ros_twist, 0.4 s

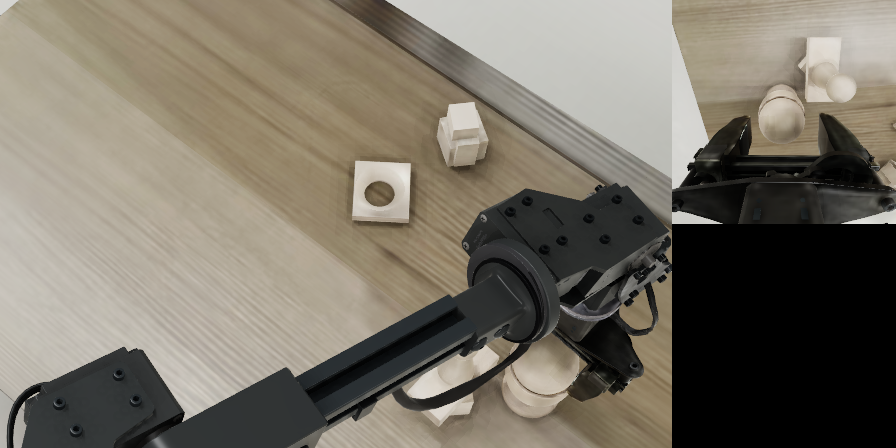R 344 -101 103, -2 2 -100, 12 99 2, 50. Camera 83 -136 750, 34 26 -90, 61 -79 0

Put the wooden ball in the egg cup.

twist: {linear: {x: 0.002, y: 0.002, z: 0.021}, angular: {x: 0.00, y: 0.00, z: 0.00}}
gripper: {position: 0.051}
